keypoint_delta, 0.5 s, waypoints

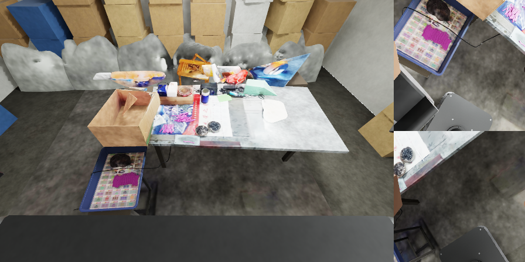R 509 310 226, 1 82 57, 78 34 -52, 75. L -532 316 217, -2 85 53, 81 -30 51, 75. Base. Camera 1049, 0 78 63, 100 0 0

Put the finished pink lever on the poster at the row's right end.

R500500500 L500500500500500500500500500 B525502480
